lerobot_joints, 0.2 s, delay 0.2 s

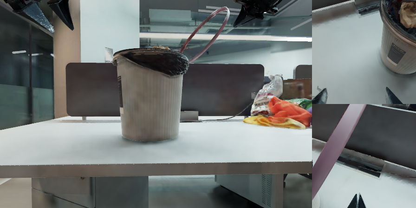R joints -6 100 106 -25 -28 -9, 536 -265 375, 86 39 -32, 41 -91 -1, 0. L joints -5 77 82 -42 8 8, 392 250 309, 77 -21 -60, -27 -96 0, 60. Camera -33 -7 122, 100 2 -2, 2 -100 0
{"right_j1.pos": -6.0, "right_j2.pos": 99.9, "right_j3.pos": 106.4, "right_j4.pos": -25.1, "right_j5.pos": -28.2, "right_j6.pos": -8.7, "right_grip.pos": 0, "left_j1.pos": -5.5, "left_j2.pos": 76.5, "left_j3.pos": 82.3, "left_j4.pos": -41.7, "left_j5.pos": 8.5, "left_j6.pos": 7.6, "left_grip.pos": 69}

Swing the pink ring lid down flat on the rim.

{"right_j1.pos": -5.7, "right_j2.pos": 101.0, "right_j3.pos": 107.7, "right_j4.pos": -25.4, "right_j5.pos": -27.9, "right_j6.pos": -8.6, "right_grip.pos": 0, "left_j1.pos": -5.5, "left_j2.pos": 76.5, "left_j3.pos": 82.3, "left_j4.pos": -41.7, "left_j5.pos": 8.5, "left_j6.pos": 7.6, "left_grip.pos": 71}
